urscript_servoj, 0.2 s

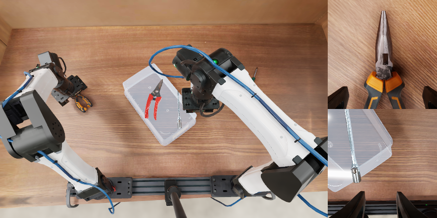R joints 35 98 95 -88 1 34, 248 -78 208, -3 -2 -100, 0 -100 2, 33. L joints 21 118 79 -41 -4 -21, 380 409 30, 14 12 -98, 67 -74 0, 77. Camera 62 30 788, 31 -1 -95, -2 -100 0
servoj([0.6161, 1.7118, 1.6596, -1.5390, 0.0095, 0.6009]) # right
rq_move(167) # right
servoj([0.3749, 2.0563, 1.3722, -0.7101, -0.0681, -0.3595]) # left
rq_move(47) # left

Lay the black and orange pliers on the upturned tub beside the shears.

servoj([0.5968, 1.6448, 1.6418, -1.5659, 0.0024, 0.5735]) # right
rq_move(165) # right
servoj([0.3768, 2.0682, 1.3341, -0.6960, -0.0628, -0.3678]) # left
rq_move(46) # left
